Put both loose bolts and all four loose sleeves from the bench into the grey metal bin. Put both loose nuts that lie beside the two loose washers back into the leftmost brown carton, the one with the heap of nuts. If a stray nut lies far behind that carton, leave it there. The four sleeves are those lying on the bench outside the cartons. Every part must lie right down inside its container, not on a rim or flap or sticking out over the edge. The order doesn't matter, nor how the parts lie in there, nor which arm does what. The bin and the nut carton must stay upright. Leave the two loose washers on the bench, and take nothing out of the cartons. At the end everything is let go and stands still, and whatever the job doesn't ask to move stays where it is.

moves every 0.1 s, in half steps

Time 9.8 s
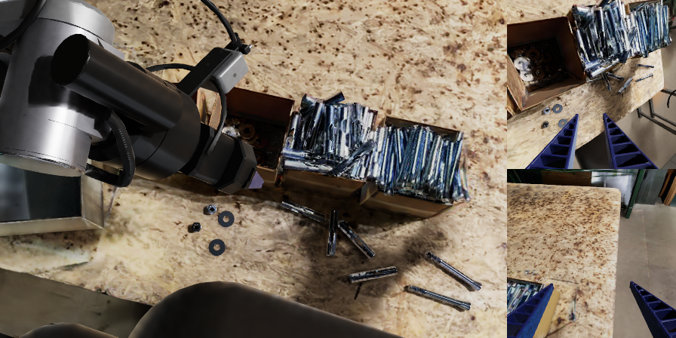C576 R592636297500559581600502498103e592637197 L498646282550587501575457450033e405609288

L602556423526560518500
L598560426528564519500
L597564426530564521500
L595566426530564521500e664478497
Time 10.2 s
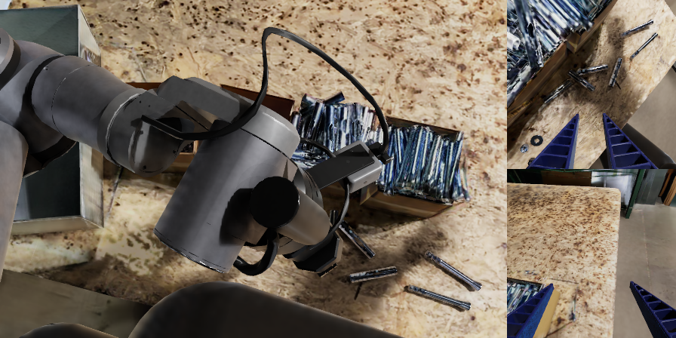C576 R592636297500559581600502498103e592637197 L519659265537593499546481413033e439611295

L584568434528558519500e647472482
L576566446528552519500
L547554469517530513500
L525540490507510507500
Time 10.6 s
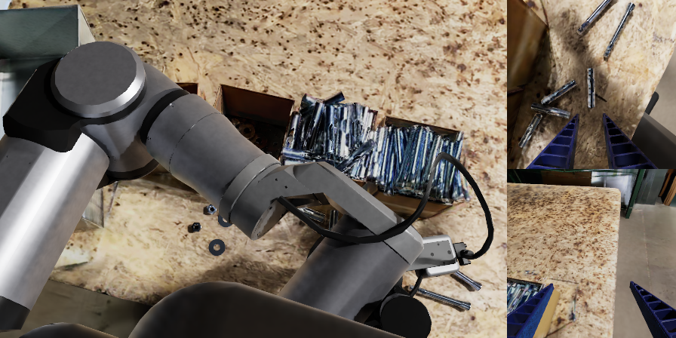C576 R592636297500559581600502498103e592637197 L532671255527596504519499402033e463608290

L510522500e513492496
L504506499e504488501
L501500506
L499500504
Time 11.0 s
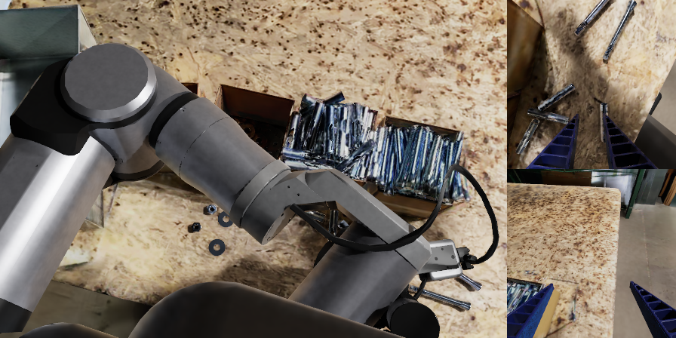C576 R592636297500559581600502498103e592637197 L533673255527596504518499402033e464607289

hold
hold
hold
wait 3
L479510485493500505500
